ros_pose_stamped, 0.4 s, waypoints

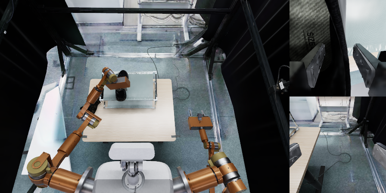R 423 -454 207, 93 0 -37, 1 -100 2, 84. L 581 108 273, -2 -29 -96, 1 -96 29, 30. Camera 56 -38 1414, 38 -1 -92, -1 -100 1
right_pose: {position: {x: 0.4234, y: -0.4541, z: 0.2071}, orientation: {x: 0.829, y: 0.009, z: 0.560, w: 0.005}}
right_gripper: {position: 0.0837}
left_pose: {position: {x: 0.5814, y: 0.1080, z: 0.2727}, orientation: {x: 0.989, y: 0.002, z: -0.011, w: 0.145}}
left_gripper: {position: 0.0303}

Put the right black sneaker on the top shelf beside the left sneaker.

right_pose: {position: {x: 0.4251, y: -0.4551, z: 0.2081}, orientation: {x: 0.828, y: 0.009, z: 0.560, w: 0.005}}
left_pose: {position: {x: 0.5860, y: 0.1422, z: 0.3467}, orientation: {x: 0.989, y: 0.025, z: -0.011, w: 0.145}}
left_gripper: {position: 0.0301}
